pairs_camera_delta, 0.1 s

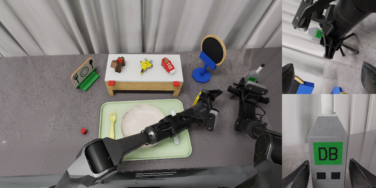R 471 -51 760, 38 -76 53, 93 32 -20, 50. L 290 31 679, 85 -36 37, 9 81 59, 87. Camera 722, -1 -53 -85

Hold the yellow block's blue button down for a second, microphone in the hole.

R: position x=+1 y=-15 z=-20 rotation rx=+4.0 ry=+1.2 rz=-0.9 grip=+3 | L: position x=+0 y=+0 z=+0 rotation rx=-0.1 ry=+0.0 rz=+0.0 grip=+1
